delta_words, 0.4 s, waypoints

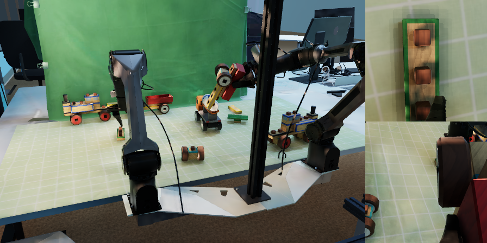R 185 238 1027, -93 36 10, -3 -34 94, 52. L -214 431 1115, 8 97 24, 98 -12 15, 57. Camera 499, 0 36 93, 100 0 0

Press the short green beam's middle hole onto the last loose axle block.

R right 4 down 13 away 5 cw 2 tipright 2 close 12 L left 28 down 2 away 19 tipaway 1 ccw 2 tipleft 5 open 1
